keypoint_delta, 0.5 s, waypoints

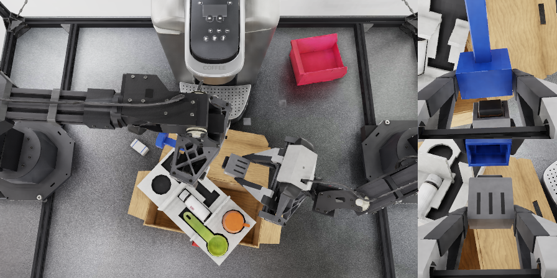R 54 610 111, -80 50 33, 37 -1 93, 38. L -23 603 141, 0 100 0, 42 0 91, 45. Camera 815, -2 96 27, 100 2 0

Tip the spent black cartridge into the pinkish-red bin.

R514504515505500511497501489 L481507507496500488503501514
